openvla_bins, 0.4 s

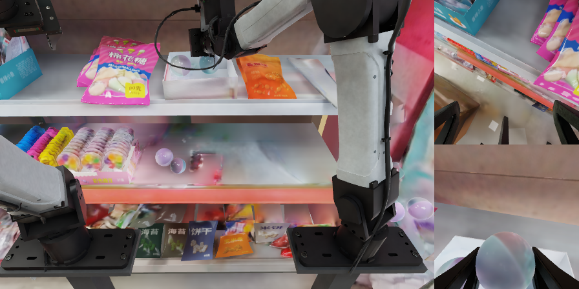R -40 -292 732, -28 -37 88, 96 -16 24, 52. L -344 -170 447, -32 32 89, 86 -30 41, 98. Camera 598, 1 -80 -60

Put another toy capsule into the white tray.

120 161 120 93 151 133 121 128 128 128 128 128 128 254
